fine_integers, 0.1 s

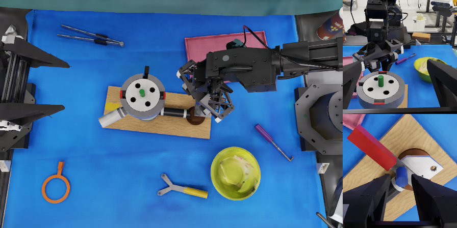R 34 -85 87, 0 -1 -100, -77 -63 1, 23. L -6 179 303, -1 -100 -1, -100 1 3, 67. Camera -129 7 668, 21 -3 -98, 1 -100 3
3388,-8518,8654,28281,-13387,116,2285,-631,17913,30325,12245,-12008,11733,6720

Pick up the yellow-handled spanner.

3426,-8016,10193,28478,-13483,-58,2412,-631,17912,30327,12228,-12015,11747,6720
